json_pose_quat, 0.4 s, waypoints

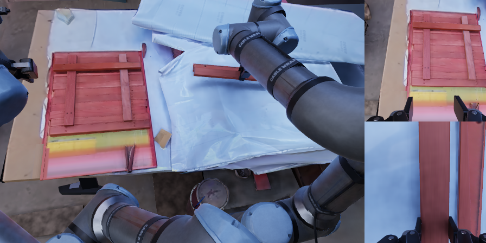R 540 -356 195, 0 -5 -100, 97 -25 1, 35. L 374 312 428, 47 -2 -88, 2 -100 3, 55. Camera -73 47 908, 51 -17 -84, -17 -98 9
{"right": {"position": [0.540, -0.356, 0.195], "rotation": [0.017, 0.791, 0.612, -0.016], "gripper": 0.035}, "left": {"position": [0.374, 0.312, 0.428], "rotation": [0.012, 0.971, 0.012, 0.240], "gripper": 0.055}}

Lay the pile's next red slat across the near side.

{"right": {"position": [0.600, -0.215, 0.194], "rotation": [0.014, 0.767, 0.641, -0.002], "gripper": 0.000}, "left": {"gripper": 0.056}}
